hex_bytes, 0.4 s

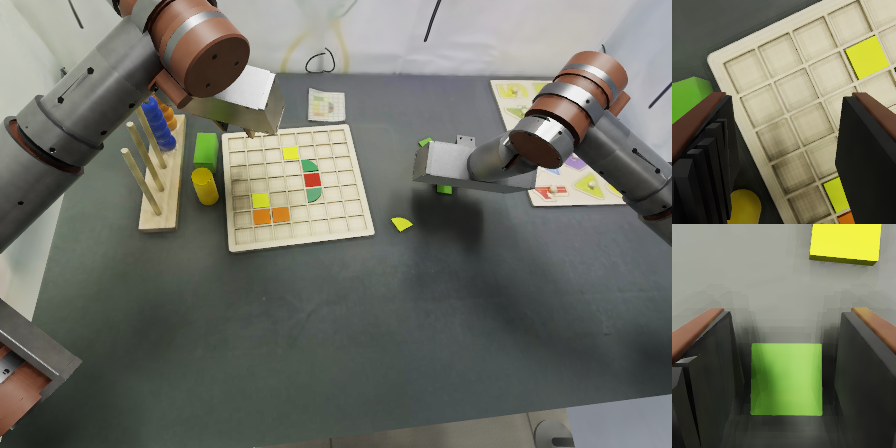R 234 539 377, 5 89 46, 99 0 -10, 30. L -97 454 392, 9 93 36, 97 0 -26, 32. Camera 564, 8 88 46, 100 -9 0

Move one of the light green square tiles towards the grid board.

7FA7F881B80080080091C800800800800800800917
